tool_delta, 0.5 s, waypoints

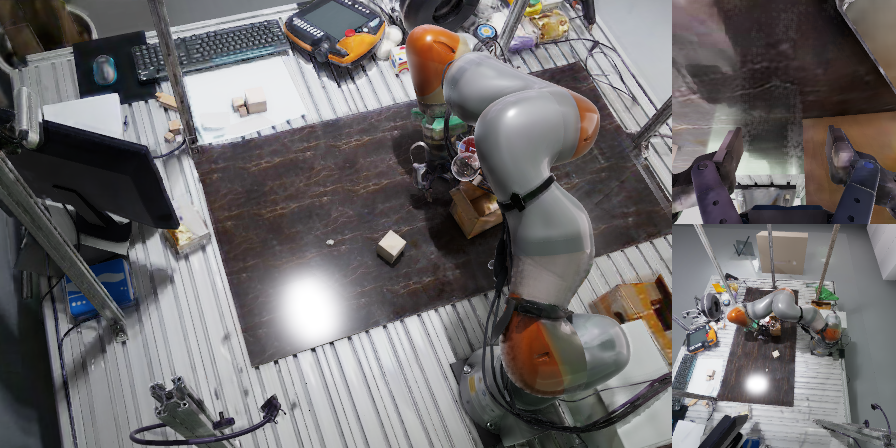R 368 1308 747, 19 83 -52, 94 0 33, 65. Camera 1349, 6 89 44, 100 -7 0

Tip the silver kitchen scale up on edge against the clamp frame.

R546528469479533466499
